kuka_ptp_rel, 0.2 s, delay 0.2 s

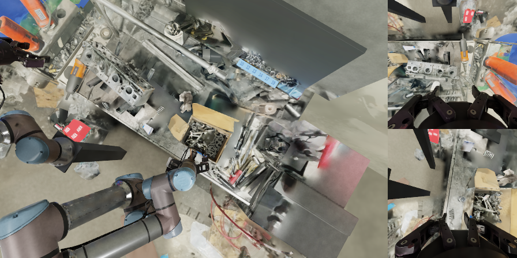R joints 51 -115 147 -129 -81 43, 326 -322 89, 18 5 -98, 97 15 18, 50. L joints 72 -127 113 -104 -81 -15, 371 339 421, 51 -1 -86, 1 100 -1, 88. Camera 362 -325 1170, 10 7 -99, 54 -84 0

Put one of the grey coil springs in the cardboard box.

R: PTP_REL {A1 0.07, A2 -0.02, A3 0.11, A4 -0.16, A5 0.09, A6 0.09}
R: GRIP(49.8)
